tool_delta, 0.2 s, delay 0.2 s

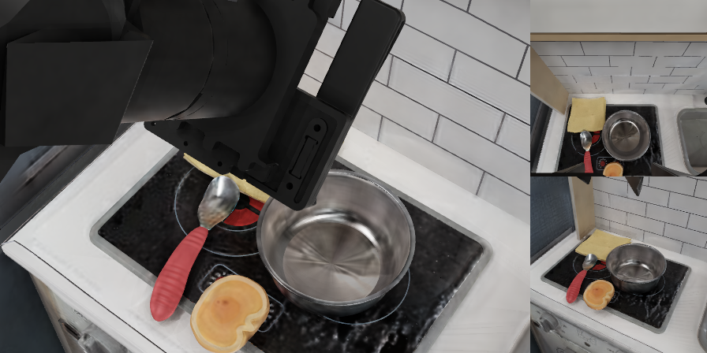R 0 367 291, 43 68 60, 81 1 -59, 74. Camera 596, 0 82 58, 100 0 0

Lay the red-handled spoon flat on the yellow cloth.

R473481525504495496493
